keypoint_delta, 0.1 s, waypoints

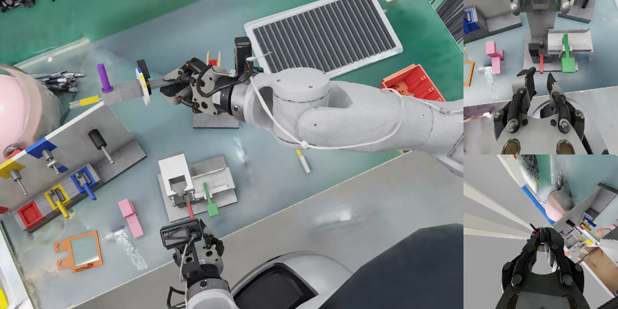R -109 619 293, -84 39 37, 8 78 -62, 7. L -76 820 57, -23 60 76, 96 0 29, 20. Camera 891, 0 97 25, 100 0 0

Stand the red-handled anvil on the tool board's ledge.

R500499501501507495500495504 L498503507500499501500499501
